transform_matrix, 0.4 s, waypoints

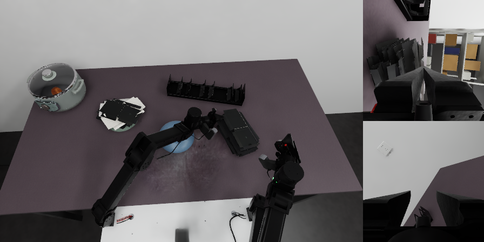R 225 -432 274, 88 -47 -6, -34 -55 -76, 44. L 442 -220 103, 34 -91 -22, 7 -21 97, 0. Camera -97 -3 986, 51 -1 -86, -3 -100 -1
right matrix: -0.326 -0.338 0.883 0.225 -0.693 -0.550 -0.466 -0.432 0.643 -0.764 -0.055 0.274; gripper: 0.044
left matrix: 0.939 0.069 0.338 0.442 0.345 -0.214 -0.914 -0.220 0.009 0.974 -0.225 0.103; gripper: 0.000

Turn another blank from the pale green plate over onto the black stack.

right matrix: -0.326 -0.337 0.883 0.225 -0.693 -0.550 -0.466 -0.432 0.643 -0.764 -0.054 0.274
left matrix: 0.939 0.110 0.326 0.442 0.344 -0.341 -0.875 -0.219 0.015 0.933 -0.358 0.104; gripper: 0.040
